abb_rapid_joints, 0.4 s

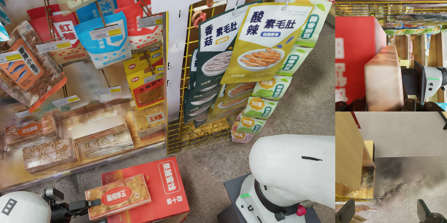R joints -21 -29 -30 -136 8 129 -53, 352 -654 853, 47 0 -88, -1 -100 -1, 88. L joints 59 86 -8 -115 -31 112 93, 173 214 287, -3 -100 2, 1 2 100, 41. Camera -70 26 1367, 44 -14 -89, -30 -95 0
T_ROB_R: MoveAbsJ [-20.5,-28.8,-30.5,-136.3,8.4,128.5,-53.2], vmax, fine, tool0;
T_ROB_R: g_MoveTo 87.8;
T_ROB_L: MoveAbsJ [59.1,86.4,-8.2,-115.0,-30.8,111.8,93.3], vmax, fine, tool0;
T_ROB_L: g_MoveTo 40.9;

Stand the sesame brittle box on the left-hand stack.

T_ROB_L: MoveAbsJ [59.3,85.3,-8.6,-116.8,-31.0,113.7,93.4], vmax, fine, tool0;
T_ROB_L: g_MoveTo 1.4;
